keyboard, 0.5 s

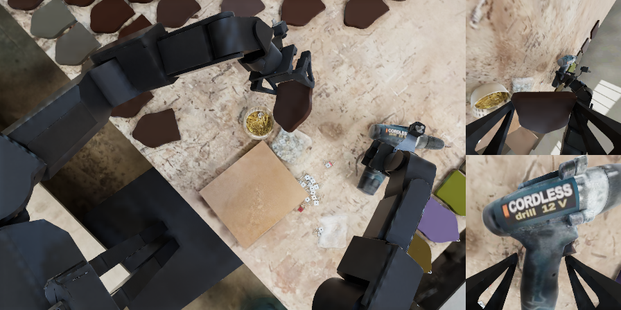R 391 791 64, 10 97 20, 89 0 -46, 76. L 136 667 221, 64 69 -34, 73 -69 -4, 92. Camera 819, 0 100 10, 100 0 0

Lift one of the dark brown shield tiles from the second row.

R> f15 w1 x41 L> d33 r11 s16 k2 q1 l5 x15
